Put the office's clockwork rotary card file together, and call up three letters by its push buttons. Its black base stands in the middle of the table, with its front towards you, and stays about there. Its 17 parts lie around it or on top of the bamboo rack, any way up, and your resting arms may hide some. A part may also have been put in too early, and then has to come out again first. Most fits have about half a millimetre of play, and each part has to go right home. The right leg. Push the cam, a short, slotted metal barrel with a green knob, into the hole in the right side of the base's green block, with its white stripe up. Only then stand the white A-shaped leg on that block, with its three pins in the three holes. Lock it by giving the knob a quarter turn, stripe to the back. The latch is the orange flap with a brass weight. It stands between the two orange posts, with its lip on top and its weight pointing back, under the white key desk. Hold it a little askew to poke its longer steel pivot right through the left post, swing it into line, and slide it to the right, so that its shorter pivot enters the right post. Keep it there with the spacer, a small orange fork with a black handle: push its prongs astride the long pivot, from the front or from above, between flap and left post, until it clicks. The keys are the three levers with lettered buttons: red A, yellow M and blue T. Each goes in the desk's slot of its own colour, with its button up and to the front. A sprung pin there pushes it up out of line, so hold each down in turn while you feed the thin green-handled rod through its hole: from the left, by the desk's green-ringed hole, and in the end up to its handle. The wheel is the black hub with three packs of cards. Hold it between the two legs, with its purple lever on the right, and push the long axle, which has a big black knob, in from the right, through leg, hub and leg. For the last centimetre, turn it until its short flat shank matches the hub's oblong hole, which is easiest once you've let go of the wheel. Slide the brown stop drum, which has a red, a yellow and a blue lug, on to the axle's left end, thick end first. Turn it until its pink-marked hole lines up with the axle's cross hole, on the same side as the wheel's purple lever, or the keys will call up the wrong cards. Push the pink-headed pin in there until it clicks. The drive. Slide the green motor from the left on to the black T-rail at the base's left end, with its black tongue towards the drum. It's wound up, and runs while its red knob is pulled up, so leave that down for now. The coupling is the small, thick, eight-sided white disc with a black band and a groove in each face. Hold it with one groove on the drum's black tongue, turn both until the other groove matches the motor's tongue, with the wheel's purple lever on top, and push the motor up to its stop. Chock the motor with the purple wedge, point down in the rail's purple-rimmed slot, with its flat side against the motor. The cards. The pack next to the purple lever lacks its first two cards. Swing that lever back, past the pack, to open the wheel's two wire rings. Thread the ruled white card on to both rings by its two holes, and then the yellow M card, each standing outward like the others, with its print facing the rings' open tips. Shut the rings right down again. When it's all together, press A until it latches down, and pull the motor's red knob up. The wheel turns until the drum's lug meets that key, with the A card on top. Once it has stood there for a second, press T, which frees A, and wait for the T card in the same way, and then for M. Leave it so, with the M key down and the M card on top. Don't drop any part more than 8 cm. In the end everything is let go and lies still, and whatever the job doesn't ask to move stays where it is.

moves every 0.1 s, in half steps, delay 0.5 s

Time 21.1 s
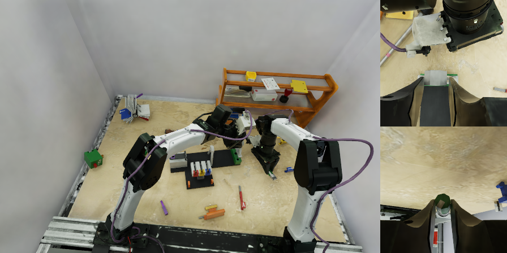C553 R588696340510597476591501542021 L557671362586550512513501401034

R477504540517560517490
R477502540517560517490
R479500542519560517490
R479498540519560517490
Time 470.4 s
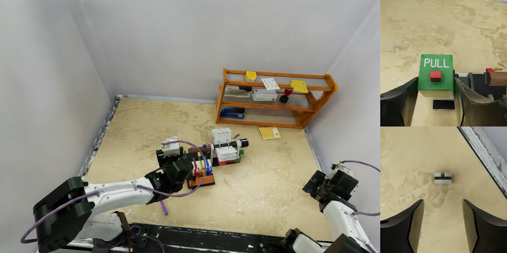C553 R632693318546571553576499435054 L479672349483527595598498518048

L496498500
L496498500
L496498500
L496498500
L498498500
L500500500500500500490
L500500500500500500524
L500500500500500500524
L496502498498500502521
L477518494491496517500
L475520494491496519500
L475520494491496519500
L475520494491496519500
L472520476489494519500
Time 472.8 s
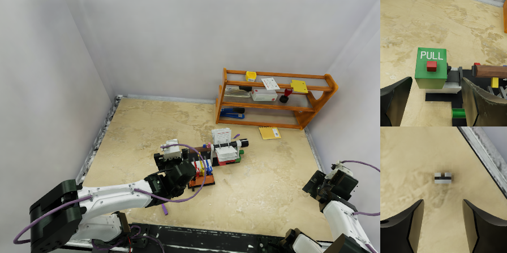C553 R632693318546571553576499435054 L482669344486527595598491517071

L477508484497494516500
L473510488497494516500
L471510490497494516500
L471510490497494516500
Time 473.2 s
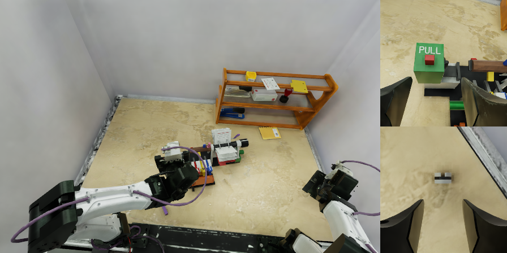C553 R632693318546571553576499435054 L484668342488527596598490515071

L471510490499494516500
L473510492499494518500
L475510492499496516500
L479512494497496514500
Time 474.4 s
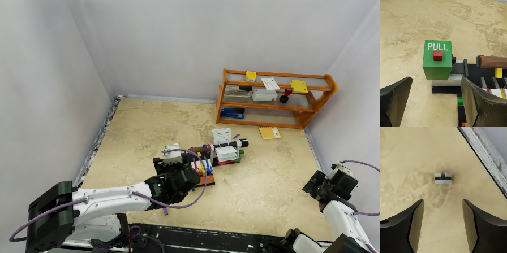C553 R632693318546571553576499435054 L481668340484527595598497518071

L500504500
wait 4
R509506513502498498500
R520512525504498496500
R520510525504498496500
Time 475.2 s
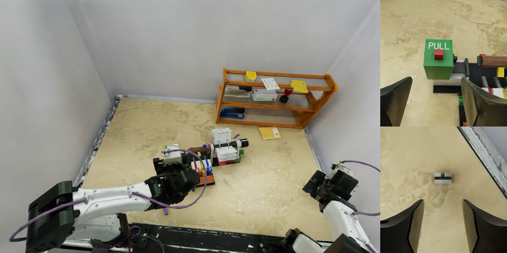C553 R632693318546571553576499435054 L481669340483527595598497518071

R522512524506498496500
R522510524506498496500
R520512523504498496500
R515514519
R515508519504498496500
R515506519506498496500
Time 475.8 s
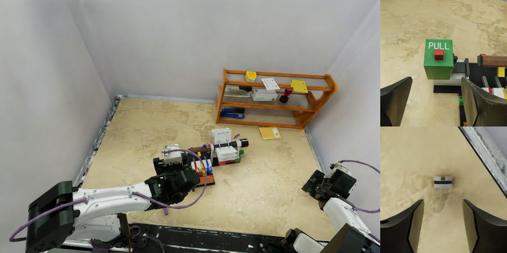C553 R634696320546572553576499435054 L481669340483527595598498518071

R513502515504498496500
R511504513
R511506513
R511510511500498498500
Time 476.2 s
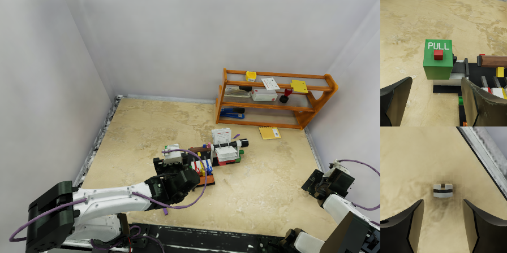C553 R636700322545572552576499435054 L481669340484527595598497518071

R507508510
R507500508
R507492508
R509490507
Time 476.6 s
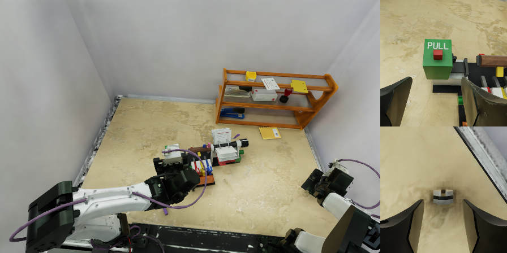C553 R637701323546572553576499435054 L481669340484527595598497517071

R507490510
R507492510
R507492508
R507492508
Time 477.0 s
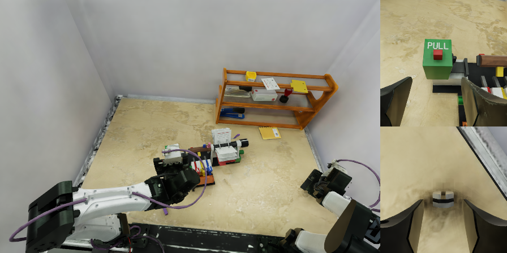C553 R637703323545573552576499435054 L481669340484527595598497517071

R504494506
R502496504
hold
hold
hold
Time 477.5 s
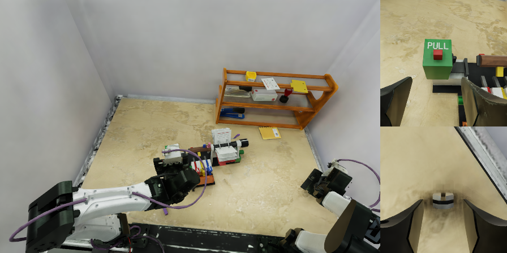C553 R637703324546572553576499436054 L481669340484527595598497517071

R500502500500500502460
R500502500500500500460
R500502500500500500469
R500500500500500500487
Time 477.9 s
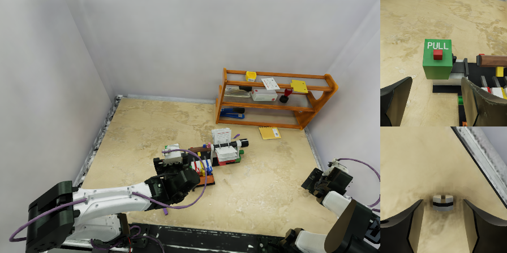C553 R638702324546571553577498436054 L481669340484527595598497517071

R500500500500500500487
R498500498500500500487
R496488494498500502490
R491476489494500504490
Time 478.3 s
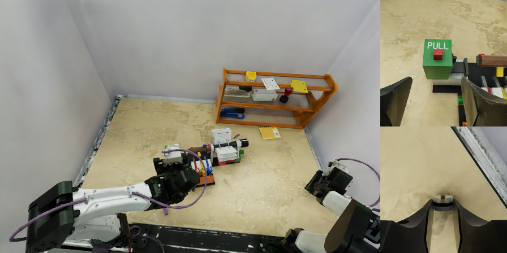C553 R638702324546571553577498436026 L481669340484527595598497517071

R496454494498500502490
R500434500502500500490
R498452500
R493478492
R489502487494500504490
R489510485494500506490
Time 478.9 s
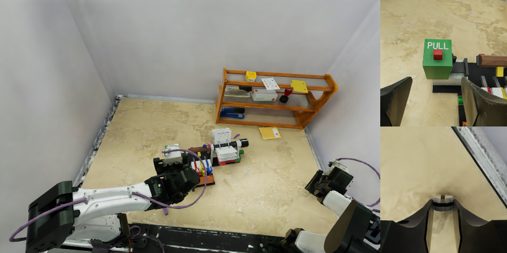C553 R638699324546572553577498436026 L481669340484527595598497517071

R491506489
R493504490
R493502492
R498500494
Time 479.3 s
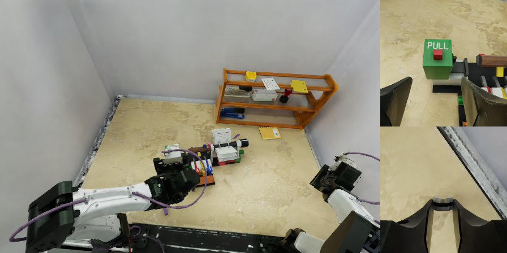C553 R639693326547570554577498436026 L481669340484527595598497517071

hold
hold
hold
hold
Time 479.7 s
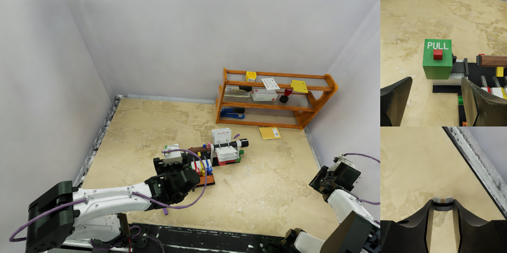C553 R638693325546571554577499436026 L481669340484527595598497517071

hold
R470494496496488500490 L489504483500498500474
R441486490494476500490 L477508466500496500474
R425482488492470501490 L469510456500494502480
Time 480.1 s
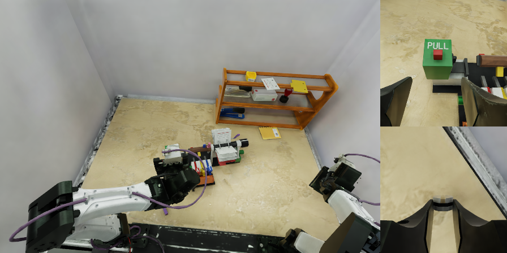C553 R638693324546571553577499436026 L481669340484527595598497517071

R411480489490462499490 L472504452500496502473
R405488485486460501490 L475496456502498500474
R410494483484464501490 L481492463502500500481
R411488485486464499490 L487490467500508496479
R413480487488464497490 L490490471498516494481
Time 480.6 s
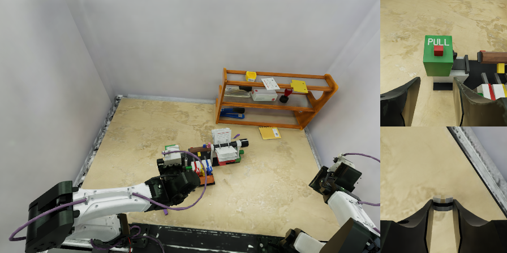C553 R635690324544570556579498439026 L481670337485528595599498517046

R421476492490466497490 L492494475495520492488
R425466494494466494490 L492502481489528493500
R428460498496466494490 L497506488487534491500
R432462497495468492490 L500506494487536491500
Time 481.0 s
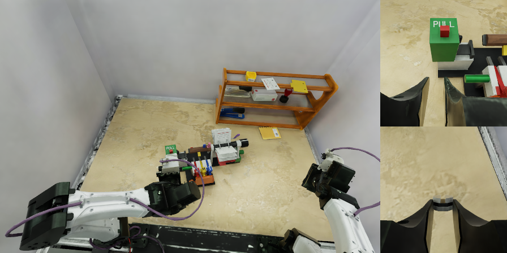C553 R622684324535570563589496455026 L479673331487531594599499514016

R432460499495468492490 L502504498487538489500
R432458499495470490490 L510504499487542487500
R438460499495472490490 L514506499487542489500
R434458499497470490490 L518506497489544487500
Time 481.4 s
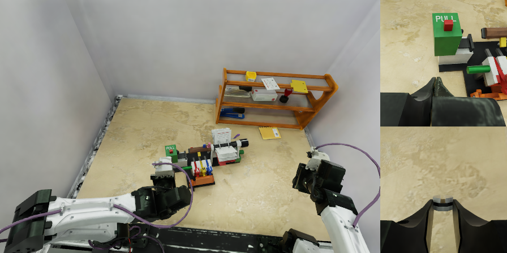C553 R609680324522571567596495474026 L477672327497533594600495505000

R434456499497472490490 L522504494489548487500
R436458501497472490490 L521504492489548485500
R432458505499470490490 L521500492489550483500
R432462507499470492490 L525498490488554481500
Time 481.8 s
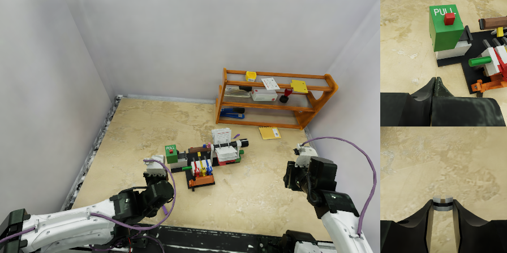C553 R594673325508570571600492497026 L474674327514540591599487491000

R442470506497476492490 L529498488491552483500
R436470509499472492490 L527496486492556481500
R433472511501470492490 L529492486492562479500
R441476511503474492490 L527488486496556480500
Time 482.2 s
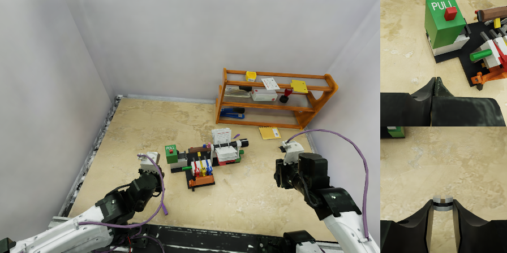C553 R584667325498570572598489514026 L472675328527543586596480480000

R435474515503470492490 L523486490496558480500
R429474521505468492490 L525484490498562478500
R439476521505472492490 L522480494502554480500
R430480523508466493490 L514472501504552478500
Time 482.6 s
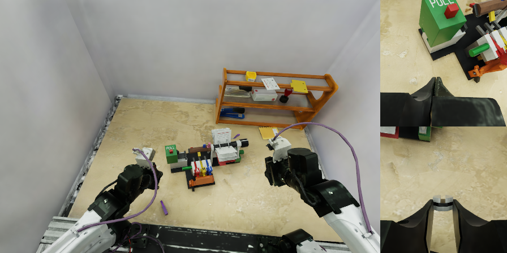C553 R573663325487570570594487530026 L470677329542547578591471469000

R422478526510462495490 L516462503508556477500
R432478527510468497490 L517454507514548479500
R420478530512462499490 L509462507508548477500
R414480531514458501490 L508476495502552478500
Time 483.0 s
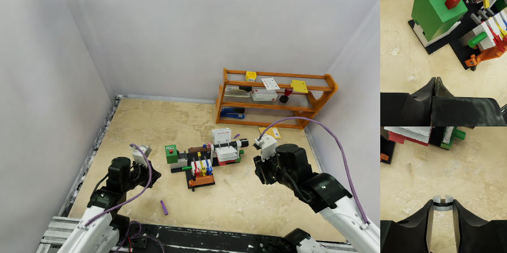C553 R562660326477571567588485546026 L468681329557550565582460459000

R426482526512464501490 L508470497504544480500
R416484529512460501490 L502474498500544478500
R410484531512456501490 L505478492498548474500
R400488536514450501490 L504478524496546474500
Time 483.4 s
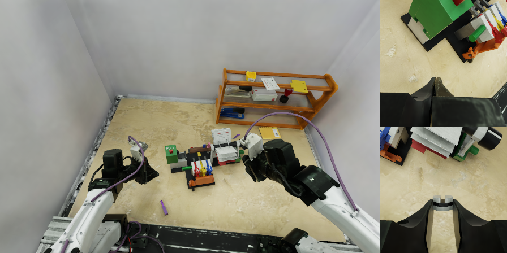C553 R554659328469571563579482559026 L467682331570549552572451450000

R396492536514448503490 L502484550494536474500
R410494531514454503490 L508480554498528476500
R408494531514454503490 L517474565502518480500
R406494531514452503490 L523472570503512482500
